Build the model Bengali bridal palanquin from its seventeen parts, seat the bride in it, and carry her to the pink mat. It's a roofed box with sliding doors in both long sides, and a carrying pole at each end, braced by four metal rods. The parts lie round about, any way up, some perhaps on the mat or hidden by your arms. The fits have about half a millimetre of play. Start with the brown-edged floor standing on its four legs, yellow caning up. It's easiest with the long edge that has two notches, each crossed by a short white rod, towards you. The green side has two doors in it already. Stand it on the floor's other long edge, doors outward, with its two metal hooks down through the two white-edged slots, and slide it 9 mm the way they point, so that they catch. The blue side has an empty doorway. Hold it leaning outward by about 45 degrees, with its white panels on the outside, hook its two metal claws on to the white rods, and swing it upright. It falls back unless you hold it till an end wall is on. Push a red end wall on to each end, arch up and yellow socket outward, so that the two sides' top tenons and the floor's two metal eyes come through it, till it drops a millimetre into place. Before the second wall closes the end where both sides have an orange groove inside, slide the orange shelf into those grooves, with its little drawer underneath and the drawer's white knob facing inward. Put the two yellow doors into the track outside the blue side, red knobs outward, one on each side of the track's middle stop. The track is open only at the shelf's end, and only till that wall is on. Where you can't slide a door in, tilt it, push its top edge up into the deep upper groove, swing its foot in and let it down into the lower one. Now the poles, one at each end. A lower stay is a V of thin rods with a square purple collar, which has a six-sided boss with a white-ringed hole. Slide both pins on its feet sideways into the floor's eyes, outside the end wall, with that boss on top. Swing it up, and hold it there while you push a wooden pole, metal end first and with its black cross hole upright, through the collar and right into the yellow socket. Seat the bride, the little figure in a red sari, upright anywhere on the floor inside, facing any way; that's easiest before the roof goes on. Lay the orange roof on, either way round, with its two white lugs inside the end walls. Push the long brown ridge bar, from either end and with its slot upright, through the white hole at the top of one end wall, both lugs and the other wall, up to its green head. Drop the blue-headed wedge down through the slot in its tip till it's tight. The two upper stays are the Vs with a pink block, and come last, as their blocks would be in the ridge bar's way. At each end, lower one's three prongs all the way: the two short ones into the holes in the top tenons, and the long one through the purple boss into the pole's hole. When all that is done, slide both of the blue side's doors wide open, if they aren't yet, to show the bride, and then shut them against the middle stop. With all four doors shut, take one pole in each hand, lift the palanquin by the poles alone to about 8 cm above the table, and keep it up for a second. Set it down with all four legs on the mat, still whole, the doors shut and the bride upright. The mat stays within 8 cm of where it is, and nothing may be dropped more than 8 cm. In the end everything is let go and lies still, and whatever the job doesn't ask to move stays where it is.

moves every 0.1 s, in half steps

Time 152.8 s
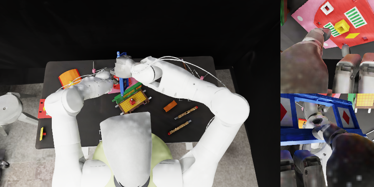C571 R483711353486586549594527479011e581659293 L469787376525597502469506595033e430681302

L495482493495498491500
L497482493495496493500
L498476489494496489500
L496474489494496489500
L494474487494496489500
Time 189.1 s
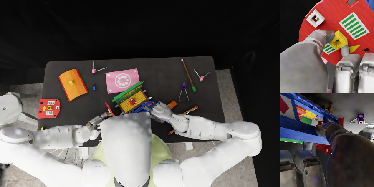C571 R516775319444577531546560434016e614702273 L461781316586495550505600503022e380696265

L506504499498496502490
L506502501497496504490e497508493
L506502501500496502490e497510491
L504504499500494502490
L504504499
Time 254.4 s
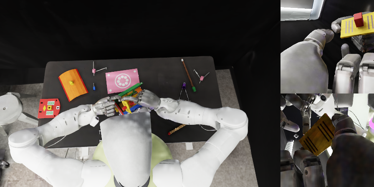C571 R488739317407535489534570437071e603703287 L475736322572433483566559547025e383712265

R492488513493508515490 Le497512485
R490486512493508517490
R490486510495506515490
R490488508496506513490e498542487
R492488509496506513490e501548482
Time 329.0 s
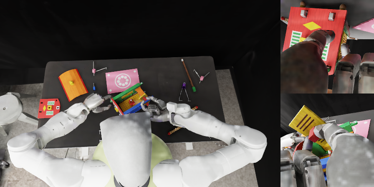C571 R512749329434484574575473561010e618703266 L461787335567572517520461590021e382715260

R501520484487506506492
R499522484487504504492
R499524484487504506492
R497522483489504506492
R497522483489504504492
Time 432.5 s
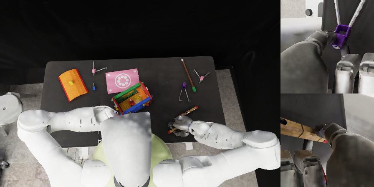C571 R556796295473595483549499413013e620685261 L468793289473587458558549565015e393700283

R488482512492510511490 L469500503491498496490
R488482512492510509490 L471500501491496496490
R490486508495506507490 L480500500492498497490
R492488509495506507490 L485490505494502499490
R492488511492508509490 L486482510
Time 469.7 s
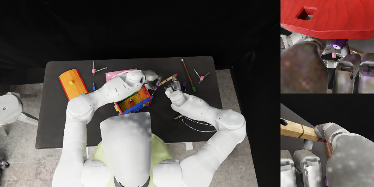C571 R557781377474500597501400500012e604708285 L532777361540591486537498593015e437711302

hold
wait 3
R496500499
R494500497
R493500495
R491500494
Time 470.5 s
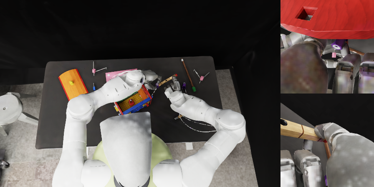C571 R557781377475500597500400500012e604708286 L532777361540591486537499593015e437711302

R491502496
R490502498
R492500499
R492500499
hold
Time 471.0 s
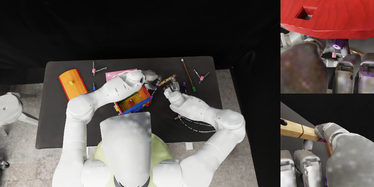C571 R556781376474500597501400500012e604708286 L532777361540591486537498593015e437711302

R498500500
R494500497
R492500497
R494500497
R494500497
R496500497
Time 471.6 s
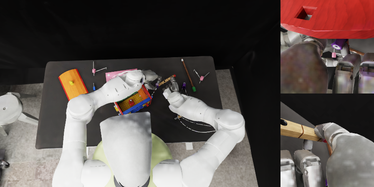C571 R554781375474500597501400500012e603708286 L532777361540591486537498593015e437711302

hold
hold
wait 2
R498500498
R494500497
R492500497
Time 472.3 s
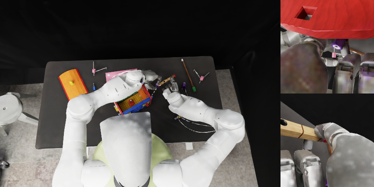C571 R554781375474500597501400500012e603708286 L532777361540591486537498593015e437711302

R492500497
R492502497
R494502497
hold
hold
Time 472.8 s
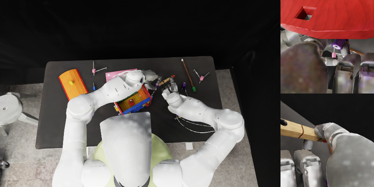C571 R553781375474500597501400500012e603708286 L532777361540591486537498593015e437711302

hold
R496500497
R494500497
R492500497
R492500497
R492500497
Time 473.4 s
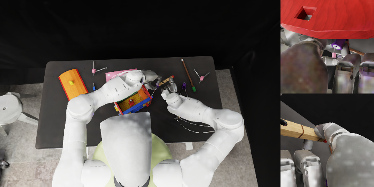C571 R552781374474500597501400500012e603709286 L532777361540591486537498593015e437711302

R494500497
hold
hold
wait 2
R496500497
R494500497
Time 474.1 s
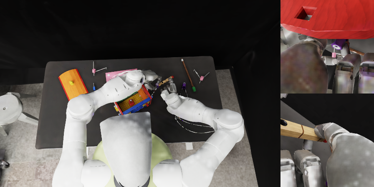C571 R551781373474500597501400500012e603709286 L532777361540591486537498593015e437711302

R494500497
R492502497
R492502497
R496500497
hold
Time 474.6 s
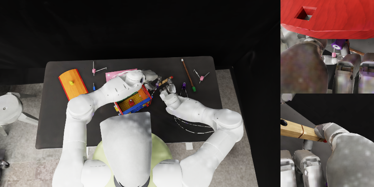C571 R550781373474500597501400500012e602709287 L532777361540591486537498593015e437711302

hold
hold
R496500497
R494500497
R492502497
R492502497
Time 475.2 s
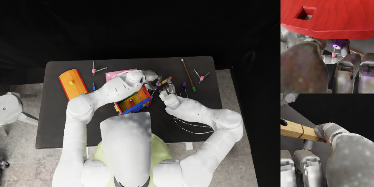C571 R549781372474500597501400500012e602709287 L532777361540591486537498593015e437711302

R493500495
R494500497
hold
hold
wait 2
R498500498
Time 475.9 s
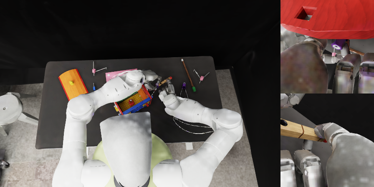C571 R548781372474500597501400500012e602709287 L532777361540591486537499593015e437711302

R497500495
R496500497
hold
hold
Re497492504
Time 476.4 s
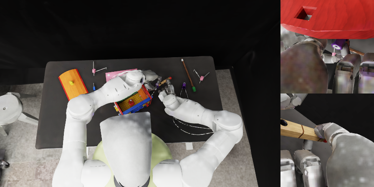C571 R548781371474500596501400500012e603712285 L532777361540591486537499593015e437711302

Re497488508
Re497490508
R496500497
R494500497
R493500495
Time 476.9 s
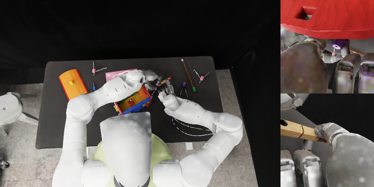C571 R547781371474500596501400500012e604715283 L532777361540591486537499593015e437711302

R493500495
R495502495e503526482
R496502497e501508494
hold
hold
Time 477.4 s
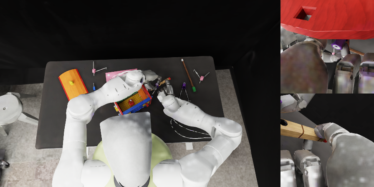C571 R546781370474500597501400500012e604721279 L532777361540591486537498593015e437711302

Re501490506
R498500498
R494500497
R495500495
R495500495
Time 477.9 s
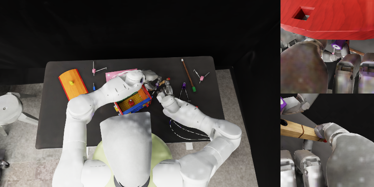C571 R545781370474500597501400500012e604724277 L532777361540591486537499593015e437711302

R494500497
hold
hold
hold
hold
R498500498
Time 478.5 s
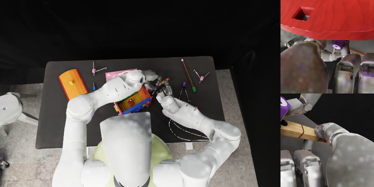C571 R544781369474500597501400500012e604726275 L532777361540591486537498593015e437711302

R496500497
R495500495
R493500495
R495500495
hold
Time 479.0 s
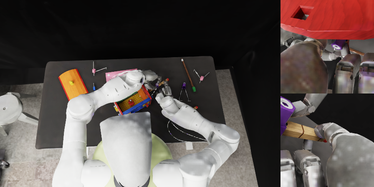C571 R543781368474500597501400500012e604729273 L532777361540591486537499593015e437711302

hold
hold
hold
R496500499
R494500497
R492500497500498498490
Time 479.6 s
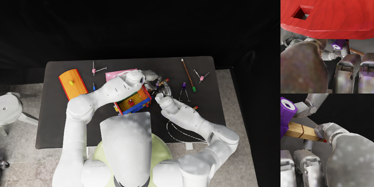C571 R543781368474500597501400500012e603731272 L532777361540591486537499593015e437711302

R492502497
R494500497
R496500497e496514489
Re497510491
hold
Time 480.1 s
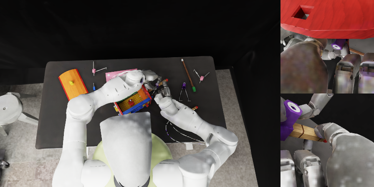C571 R542781368473500596500400500012e602733271 L532777361540591486537499593015e437711302

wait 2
R498500498
R498500498
R498502498
Re497508493
hold
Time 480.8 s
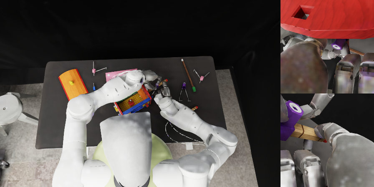C571 R541781367473500596500400500012e602733270 L532777361540591486537499593015e437711302

hold
hold
R498500498
hold
hold
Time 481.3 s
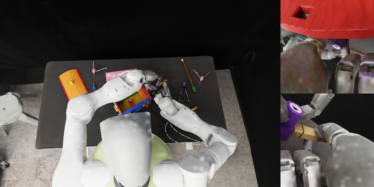C571 R541781367473500596500400500012e602733270 L532777361540591486537499593015e437711302

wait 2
R501500496500500500514 L500498500502500500514
R501500494500500500512 L498494502502500500514
R499500496500500502510 L498496502500500500512
hold
Re496512489
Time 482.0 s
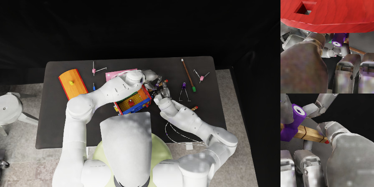C571 R541781366473500596501400500020e602734269 L532776361540591486537498593024e437710302

R504500501e498512489
hold
hold
hold
hold
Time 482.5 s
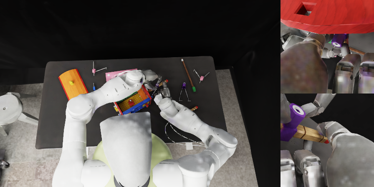C571 R541781366473500596501400500020e602735268 L532777361540591486537498593024e437710302

hold
hold
hold
R504500489 L503490492
R506498477 L508482487
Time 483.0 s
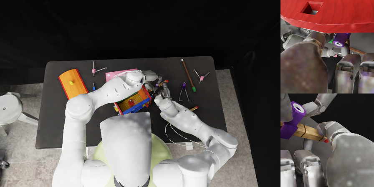C571 R541781365473500596501400500020e603735268 L532776360540591486537498593024e437710302

R509498473 L511478486
R509500473e506514467 L511480484
R508500475e504514466 L509480485
R506496477503498494500 L502478488494496497500
R506490479508494489500 L496476489487492492500
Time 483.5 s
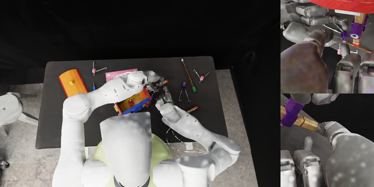C571 R543780358472498596498400498020e605736260 L534770356542589484535501594024e434708302

R506490479510492488500 L494474491485492491500
R505492485508494491500 L495482493491494494500
R500486490513490486500e505504481 L489480494486490489500
R497476493520484479500e505502481 L481472493475484483500
R497478491520484477500 L477470494471484483500
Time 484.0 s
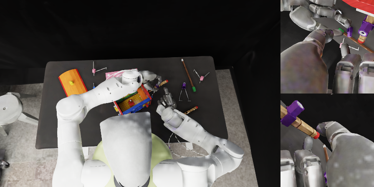C571 R543776355461491591484403483020e608735256 L531763354554580473526514595024e427709301

R497476491522484478500 L479470494473484483500
R497474491522482478505 L479470494473484483500
R497474493523482476505e511492484 L479472494473484483500
R497474493523482476500e507496481 L479472494473482483500
R497478491520482477500 L477472492471482483500
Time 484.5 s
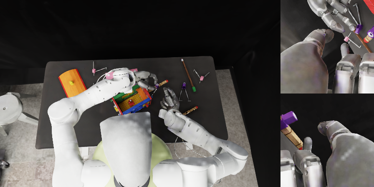C571 R542769352443483580468414460024e611731254 L526755352570561464516536592024e419712297

R497476491520482477500 L477472494471484483500
R497476491522484478500 L479474494473484483500
R499476492523482476500e510490488 L479476494473484483500
R499476492521482475500e511488486 L479476494473484483500e470496487
R502482490519482475500 L479478494473482483500e470492487
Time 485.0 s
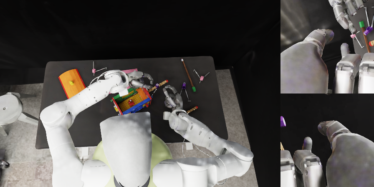C571 R541763350428483567460431440024e614727253 L521749350583541462511555582024e412714293

R502484490519482475500 L476478496473482483500
R506488491519482475500 L477482494473484483500
R506488491517480475500 L479484494473484483500
R503494494509488485500 L489492496484490489500
R505496493509490485500e506494489 L487492496484490489500e483484493
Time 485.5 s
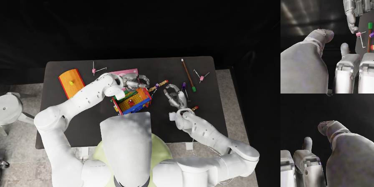C571 R542760348415491552458452423024e617720253 L516744348593518467510573568024e405716288

R506494489514484476500e508486487 L483486495474486485500e475482490
R512498488513480472500 L476486496472484485500
R514500488513480472500 L477488492473484483500
R514502488513482470500 L479490494473482483500
R515504486511482470500 L479492494473482483500
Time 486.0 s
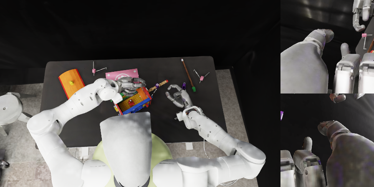C571 R545760345408507538462471412024e620715251 L511740346598498479513585551024e399715284

R517506487509480471500 L479494494473484483500e477492482
R519508487509480471500 L479494494473484483500e476490484
R519512485510482469500 L479492494473484483500
R519514485509484471500 L479496492473484483500
R514510492505490483500 L487498496483490491500
